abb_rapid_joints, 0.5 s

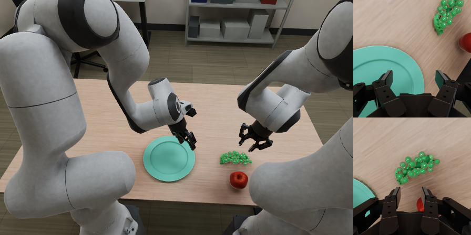R joints -21 3 20 -162 38 158 -53, 340 -239 145, -4 25 -97, -47 -86 -20, 36. L joints 19 27 -43 -149 -29 166 4, 348 9 105, -18 -39 -90, -63 -66 41, 72. Camera -173 22 880, 65 4 -75, 8 -100 1
T_ROB_R: MoveAbsJ [-21.2,2.6,20.5,-161.9,37.7,157.6,-53.3], vmax, fine, tool0;
T_ROB_R: g_MoveTo 36.1;
T_ROB_L: MoveAbsJ [18.9,26.9,-43.4,-148.7,-29.3,165.6,4.3], vmax, fine, tool0;
T_ROB_L: g_MoveTo 72.0;

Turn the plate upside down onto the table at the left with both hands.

T_ROB_R: MoveAbsJ [-22.8,18.5,30.9,-155.4,80.8,158.3,-105.1], vmax, fine, tool0;
T_ROB_L: MoveAbsJ [52.3,29.3,-51.7,-155.2,-42.7,160.8,19.6], vmax, fine, tool0;
T_ROB_L: g_MoveTo 72.4;
